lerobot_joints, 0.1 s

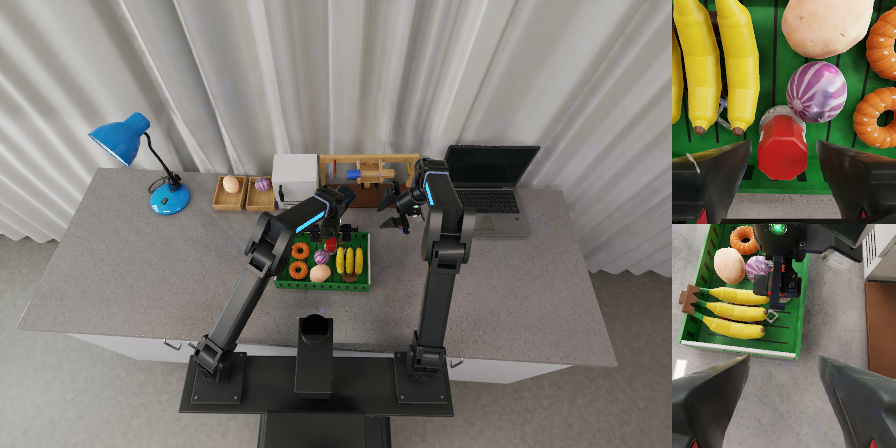R joints -5 129 103 -70 -38 78, 418 -177 185, -4 62 -79, 100 7 1, 55. L joints -34 149 119 -60 -1 -34, 401 -24 59, -1 1 -100, 0 100 1, 55. Camera -133 -39 1094, 50 0 -86, 0 -100 0
{"right_j1.pos": -4.9, "right_j2.pos": 128.9, "right_j3.pos": 102.8, "right_j4.pos": -70.0, "right_j5.pos": -38.4, "right_j6.pos": 78.2, "right_grip.pos": 66, "left_j1.pos": -34.2, "left_j2.pos": 149.4, "left_j3.pos": 119.2, "left_j4.pos": -60.2, "left_j5.pos": -0.8, "left_j6.pos": -34.5, "left_grip.pos": 66}

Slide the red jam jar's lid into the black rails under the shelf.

{"right_j1.pos": -4.9, "right_j2.pos": 128.9, "right_j3.pos": 102.8, "right_j4.pos": -70.0, "right_j5.pos": -38.4, "right_j6.pos": 78.2, "right_grip.pos": 67, "left_j1.pos": -34.1, "left_j2.pos": 149.1, "left_j3.pos": 118.7, "left_j4.pos": -59.3, "left_j5.pos": -0.8, "left_j6.pos": -33.9, "left_grip.pos": 18}
